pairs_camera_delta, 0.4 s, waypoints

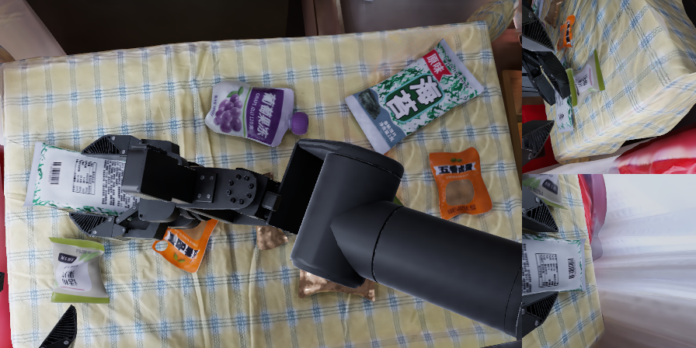R -206 8 922, -85 -4 52, 16 -97 18, 70. L -237 129 831, 30 -52 80, -91 -41 8, 79. Camera 923, 0 -19 -98

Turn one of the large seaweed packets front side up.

R: position x=-8 y=-35 z=-57 rotation rx=+1.5 ry=+2.7 rz=+0.0 grip=-3 | L: rotation rx=+0.0 ry=+0.0 rz=-0.1 grip=+1
